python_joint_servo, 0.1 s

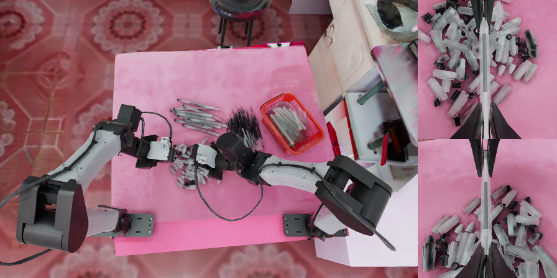R joints 55 100 43 17 -23 -18, 192 73 62, 9 80 -60, 99 -12 0, 5. L joints -10 84 44 -49 37 87, 204 172 70, -8 -60 -80, -99 12 1, 8. Camera 0 40 862, 33 -1 -94, 0 -100 1
right.servo_j([0.956, 1.742, 0.745, 0.293, -0.395, -0.311])
right.gripper.move(0.005)
left.servo_j([-0.166, 1.470, 0.776, -0.855, 0.649, 1.514])
left.gripper.move(0.008)

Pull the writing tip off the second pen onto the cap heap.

right.servo_j([0.965, 1.748, 0.756, 0.304, -0.385, -0.293])
right.gripper.move(0.000)
left.servo_j([-0.168, 1.471, 0.776, -0.850, 0.649, 1.515])
left.gripper.move(0.000)
